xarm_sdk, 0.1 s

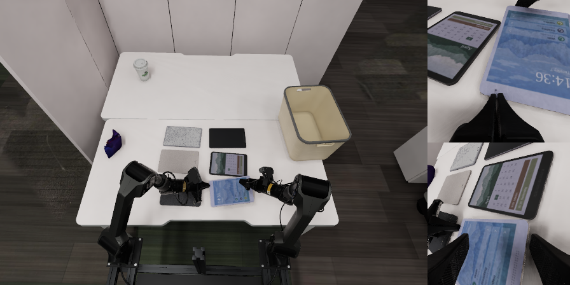R 301 -210 62, 50 63 -59, 24 -76 -61, 73. L 295 -21 13, 25 -81 -54, -95 -31 2, 2. Camera -152 -34 1096, 54 -1 -84, 1 -100 2
right.set_servo_cartesian([300.9, -210.3, 62.3, -134.0, -32.2, -11.3])
right.set_gripper_position(618)
left.set_servo_cartesian([294.8, -20.8, 12.8, 177.6, -57.4, -70.2])
left.set_gripper_position(14)

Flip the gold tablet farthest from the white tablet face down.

right.set_servo_cartesian([296.5, -197.6, 70.8, -130.8, -32.7, -11.0])
right.set_gripper_position(612)
left.set_servo_cartesian([289.1, -16.9, -0.9, 177.7, -54.5, -71.2])
left.set_gripper_position(16)
